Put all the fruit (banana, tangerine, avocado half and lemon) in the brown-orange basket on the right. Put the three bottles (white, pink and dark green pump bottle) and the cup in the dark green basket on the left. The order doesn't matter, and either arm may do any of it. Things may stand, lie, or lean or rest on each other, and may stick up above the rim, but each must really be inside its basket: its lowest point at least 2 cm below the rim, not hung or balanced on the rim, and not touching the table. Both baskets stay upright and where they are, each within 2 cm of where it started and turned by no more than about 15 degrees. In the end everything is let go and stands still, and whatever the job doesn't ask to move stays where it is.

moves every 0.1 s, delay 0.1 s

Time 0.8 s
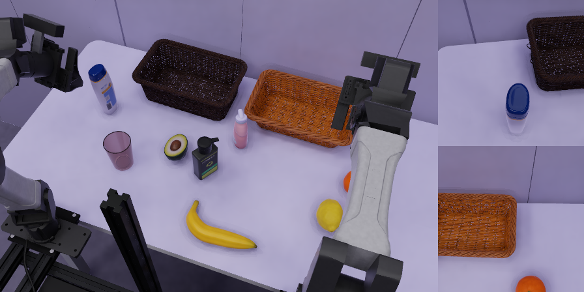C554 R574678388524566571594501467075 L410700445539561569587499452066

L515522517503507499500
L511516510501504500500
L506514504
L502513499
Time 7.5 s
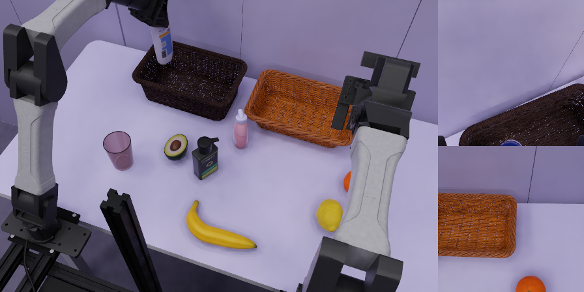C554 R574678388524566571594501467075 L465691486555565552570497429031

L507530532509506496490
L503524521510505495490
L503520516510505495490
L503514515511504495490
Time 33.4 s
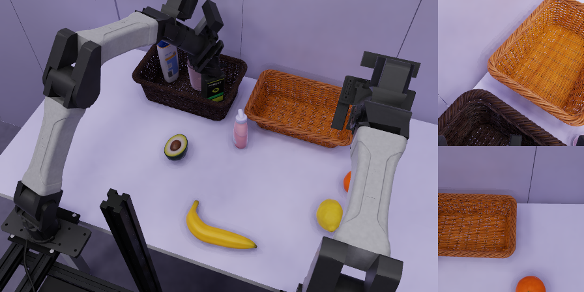C554 R574678388524566571594501467074 L501714465577563513521495402031

L500508505506502496490
L499505504505502496490
L499501504505502496490
L497501503504502497490
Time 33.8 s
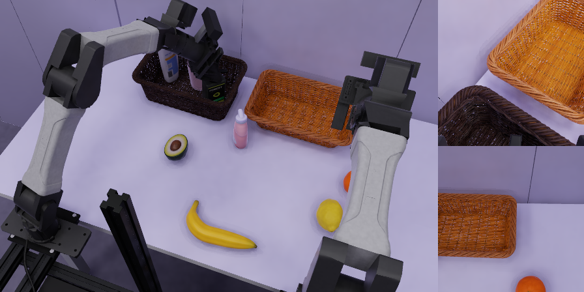C554 R574678388524566571594501467074 L502718466578561514520497402031

L495501501
L493501500
L493501500
L492501499
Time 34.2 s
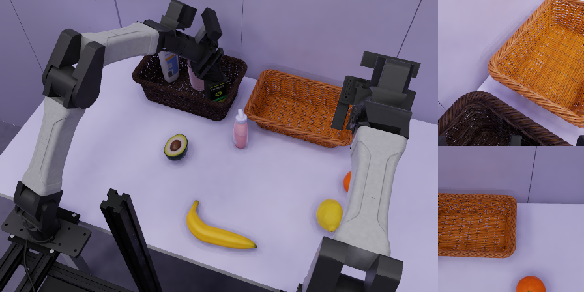C554 R574678388524566571594501467074 L503718466580558515519499402031

L492502499
L493501499
L493501500
L494501501
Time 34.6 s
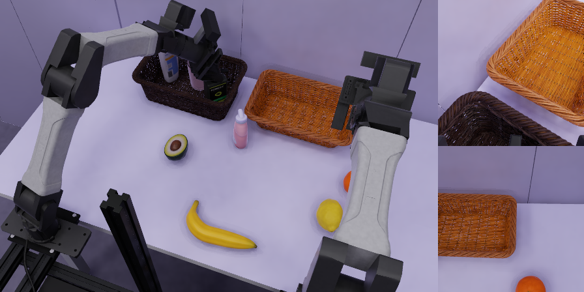C554 R574678388524566571594501467074 L502718466581557514518500402031

L494502500
L496502500
L497502500
L498501499
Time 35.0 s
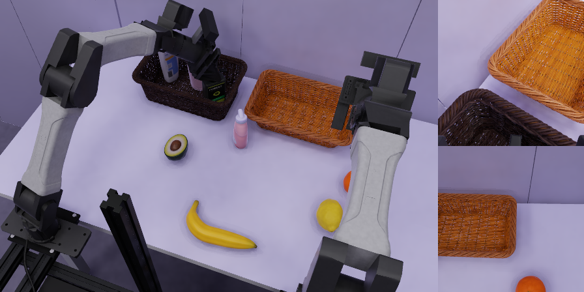C554 R574678388524566571594501467074 L501718466581557515518500402031

L499502499
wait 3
L500501499499499501531
L500501499499500501531
L500501499499500501530
L503498500500501499510
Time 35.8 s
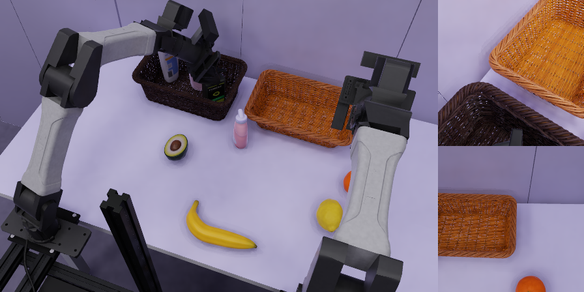C554 R574678388524566571594501467074 L500719466579560515519499402057

L505495502
L506494503502501497500
L506494503502501497500
L506494503502501497500
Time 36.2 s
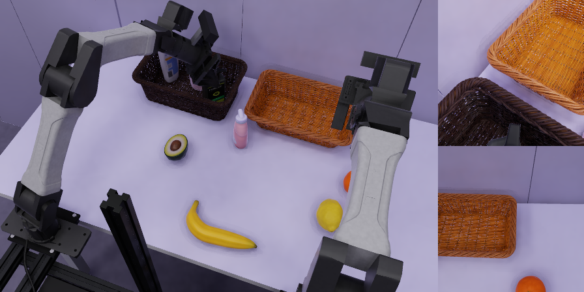C554 R574678388524566571594501467074 L499720465578561514519498402061

L506494503502501497500
L505482502
L504470501
L502450500500500499500
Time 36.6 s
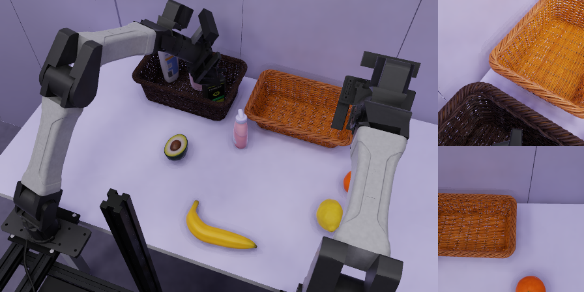C554 R574678388524566571594501467074 L500718466579559515519500402061

L500437496499499500500
L498440485497496502500
L495450475495493504500
L494470458493488507500
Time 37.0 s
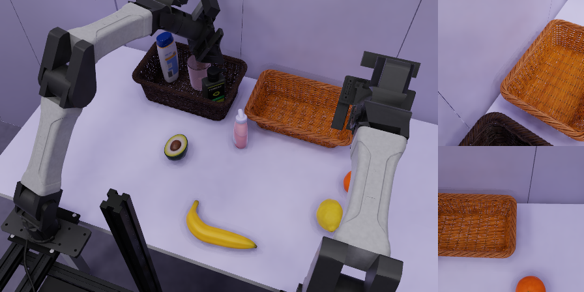C554 R574678388524566571594501467074 L502700469581556519520503402061

L496485448493485508500
L499505433492480510500
L499519426492474510500
L500527427493470510500
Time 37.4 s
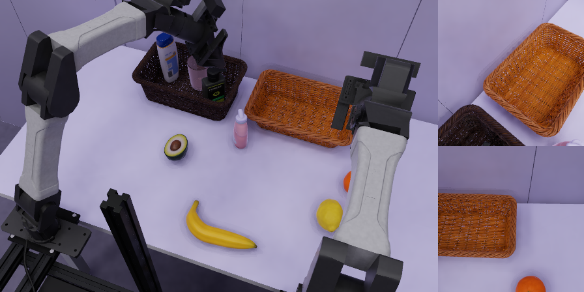C554 R574678388524566571594501467074 L502693451574562525531500405061

L499529431494468509500
L499524447497471506500
L497521459498474504500
L501521481500479502496
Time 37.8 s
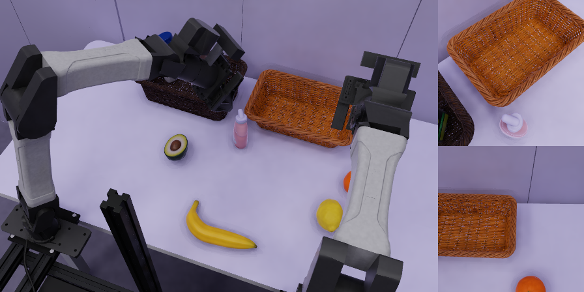C554 R574678388524566571594501467074 L505701425561571533549499413061

L504523498500484501500
L507522510501488500500
L509527513500492501500
L505528508499495503500
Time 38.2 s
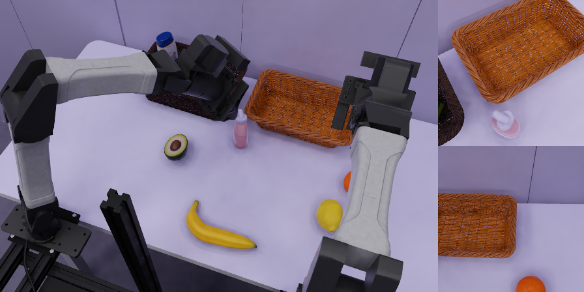C554 R574678388524566571594501467074 L507704423558570542560499420055

L502521504499497503500
L499511502500497502500
L499507502
L499508502
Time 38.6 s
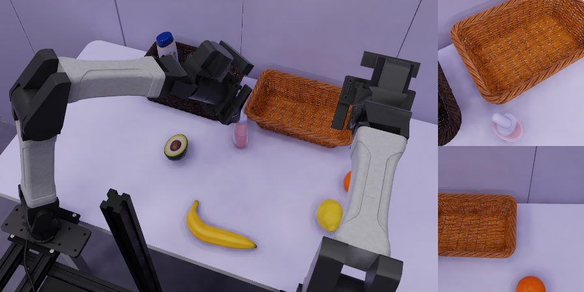C554 R574678388524566571594501467074 L508708424556571542561499421055

L498509501
L498508500
L498509499
L498508499
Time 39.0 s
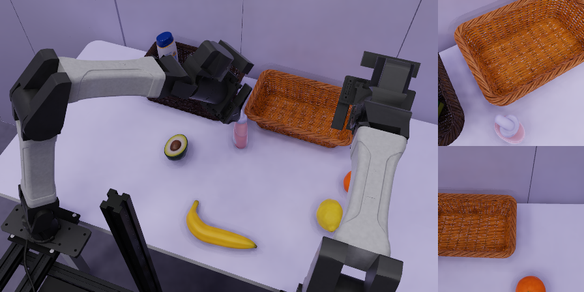C554 R574678388524566571594501467074 L508708425555571544562500422055

L498506499
L498504499
L498503498
L499503498
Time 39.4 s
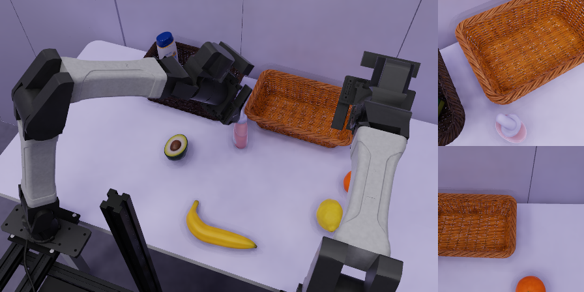C554 R574678388524566571594501467074 L508710425554572544563500422055

L499502499
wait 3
L504506503
L509513507
L516520512
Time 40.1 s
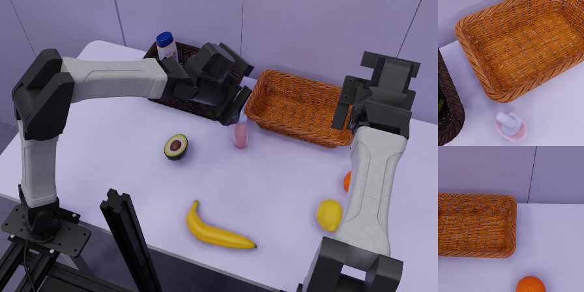C554 R574678388524566571594501467074 L508711425554572544563500422055

L521521516
L524512518502501497500
L525502519503501495500
L523494519504501494500
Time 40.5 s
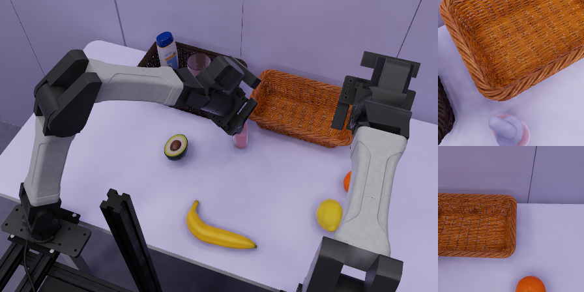C554 R574678388524566571594501467074 L511723426550576541563501422055

L521491518504501494500
L517492515503501495500
L514493514502501496500
L510492512502501496500
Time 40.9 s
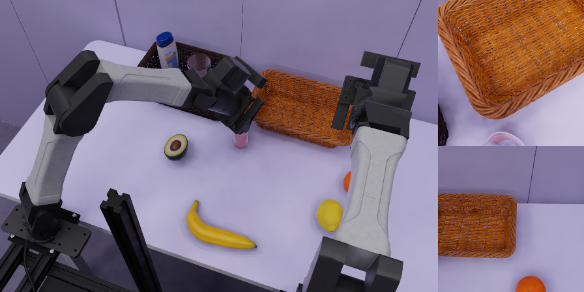C554 R574678388524566571594501467074 L515725429551575542563501422055

L508490510502501496500
L507489509502501496500
L507489508502501496500
L507489507502501497500
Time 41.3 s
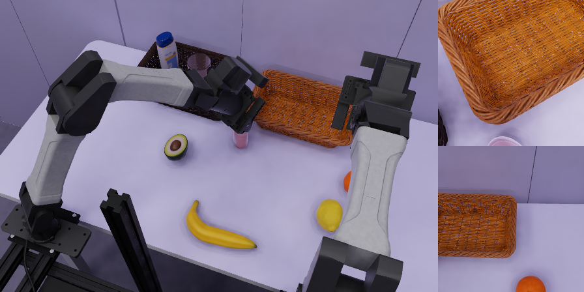C554 R574678388524566571594501467074 L516725430552574543563501423055

L506490507502501497500
L505492505
L502497502
hold
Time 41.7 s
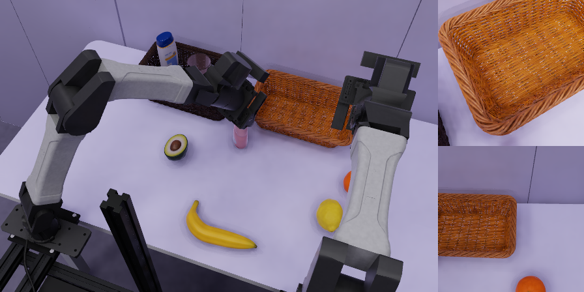C554 R574678388524566571594501467074 L517723432554572544563500423055

hold
hold
L499501499500500501460
L499501499499500501460
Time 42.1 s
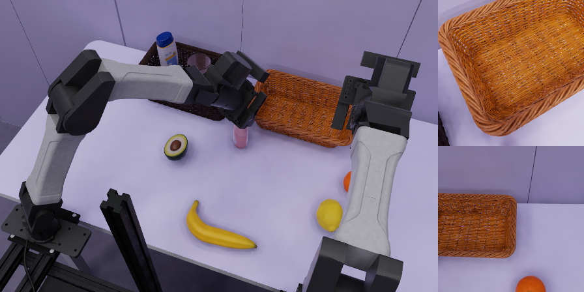C554 R574678388524566571594501467074 L518723432554572544563500422050

L499501499499500501460
L499501499499500500472
L499501499500500500473
L499501499500500500473
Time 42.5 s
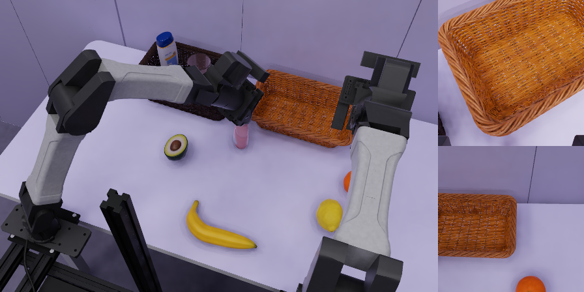C554 R574678388524566571594501467074 L518723432554572544563500422028

L500487498
L501472497
L507451491500498500490
L515430487501497499490
L511421486501495497490
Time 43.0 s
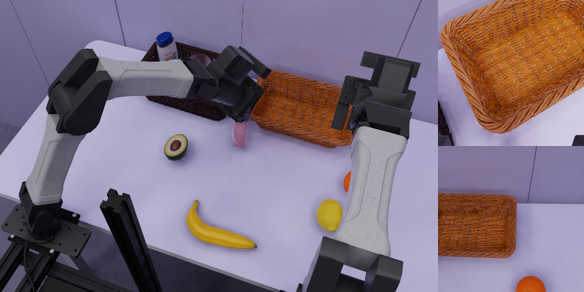C554 R574678388524566571594501467074 L518717432552574543563501422028

L503424483500493498490
L474440488499491501490
L450448495498488504490
L428451505499486504490
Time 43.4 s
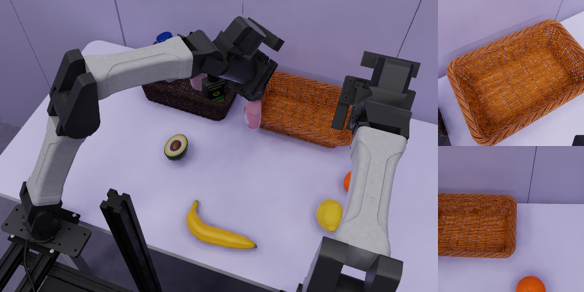C554 R574678388524566571594501467074 L522696429554571545565499424028

L417447514500484501490
L411450523502483499490
L411457526502483499490
L423475537501484500490
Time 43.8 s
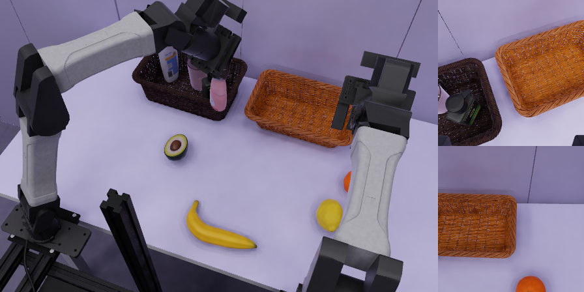C554 R574678388524566571594501467074 L499682435546573552575499434028

L434490545501486501490
L448506557500488501490
L459514565500489501490
L472523572500491501490
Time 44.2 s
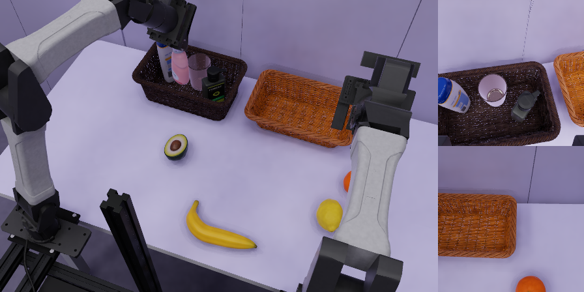C554 R574678388524566571594501467074 L476678452534572560587500450028

L481526577501492499490
L488533564503493498490
L492537552505494497490
L499541532506495497490
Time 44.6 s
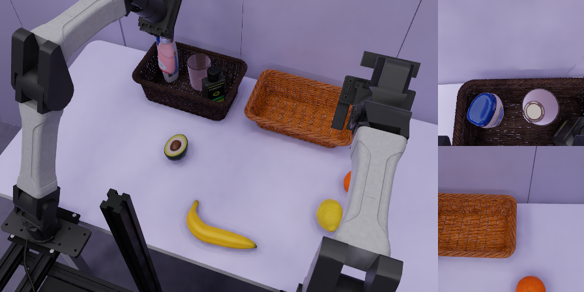C554 R574678388524566571594501467074 L467692474525576560592501461028

L504547520506496497490
L505547510505496497490
L505542507505496497490
L505530508507496497490
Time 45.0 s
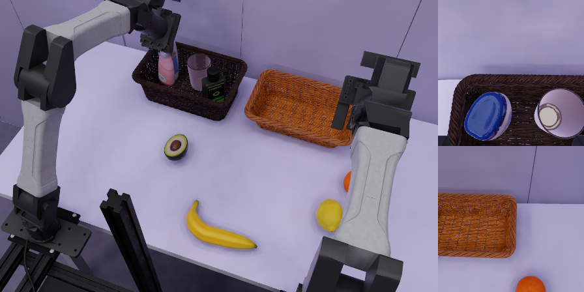C554 R574678388524566571594501467074 L465709477523577560593501464028

L506520509508497496490
L506512508508497496490
L504509506507497497490
L504507504506498497490
